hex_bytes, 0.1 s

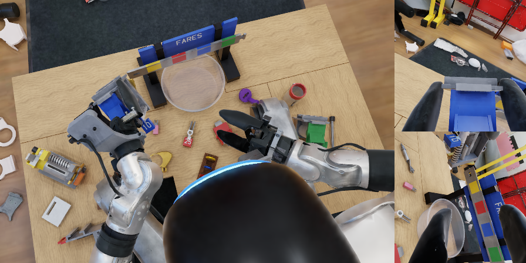R 53 560 144, -85 24 46, 7 -83 56, 45. L -167 533 186, -43 18 88, 82 -33 47, 58. Camera 942, 0 97 22, 100 0 0

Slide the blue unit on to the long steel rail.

8008008008008008007937CA7F388F82877D8A8CC2
